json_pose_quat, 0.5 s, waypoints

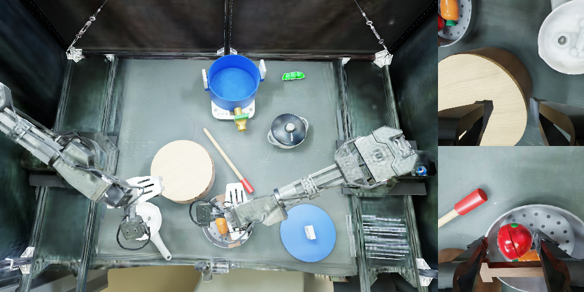R -147 -45 54, 14 -1 -99, -98 -10 -14, 59. L -112 203 151, 7 -26 -96, -25 93 -27, 38. Camera -211 12 924, 29 1 -96, 2 -100 0
{"right": {"position": [-0.147, -0.045, 0.054], "rotation": [0.046, -0.739, 0.670, -0.056], "gripper": 0.059}, "left": {"position": [-0.112, 0.203, 0.151], "rotation": [0.019, -0.132, 0.982, -0.137], "gripper": 0.038}}

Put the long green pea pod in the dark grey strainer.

{"right": {"position": [-0.124, -0.051, 0.121], "rotation": [0.043, -0.741, 0.668, -0.053]}, "left": {"rotation": [0.020, -0.131, 0.982, -0.136], "gripper": 0.039}}
